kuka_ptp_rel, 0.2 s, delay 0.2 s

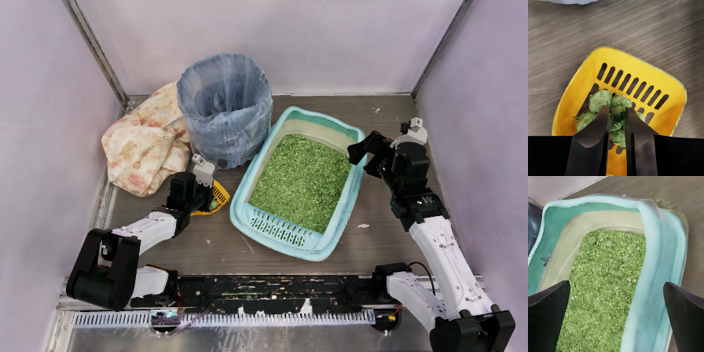R joints 7 52 45 -15 2 29, 320 -250 249, 93 9 -36, -9 -89 -44, 87. L joints -16 75 22 12 5 5, 300 204 39, 71 -31 -63, -39 -92 1, 13. Camera -154 28 978, 49 0 -87, -1 -100 0

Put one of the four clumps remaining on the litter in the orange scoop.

L: PTP_REL {A1 -0.48, A2 -0.97, A3 0.32, A4 -0.82, A5 -0.63, A6 0.21}
L: GRIP(35.5)
